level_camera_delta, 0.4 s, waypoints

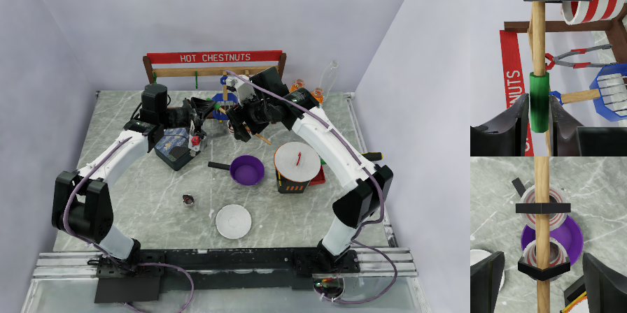R 49 679 514, -50 76 43, 65 0 76, 63. L -53 664 580, 92 23 32, -17 97 -19, 15. Camera 953, 3 85 52, 100 -3 0

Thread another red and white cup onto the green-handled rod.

R542463458496498496501 L500500500500500500485
